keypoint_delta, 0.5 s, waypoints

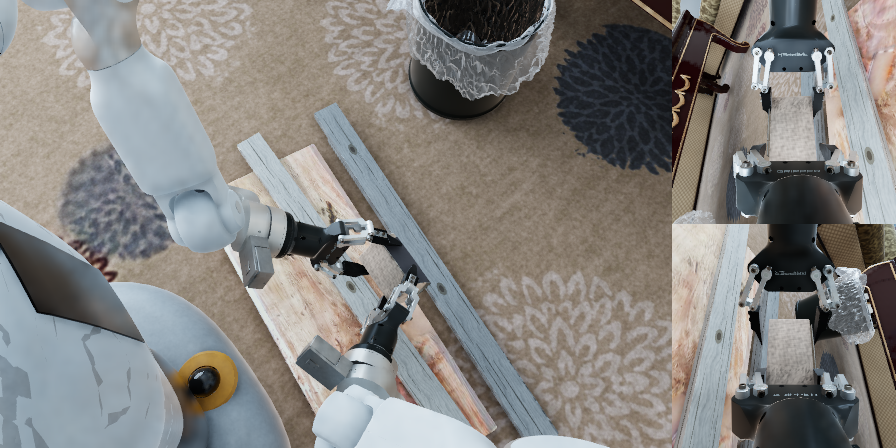R 105 985 299, 32 50 80, 48 -82 31, 59. L 78 984 334, 87 50 -2, -48 82 -31, 78. Camera 1128, 0 93 37, 100 0 0

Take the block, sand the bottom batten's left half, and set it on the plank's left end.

R501500500505491503494509496 L501499499529451518471548481
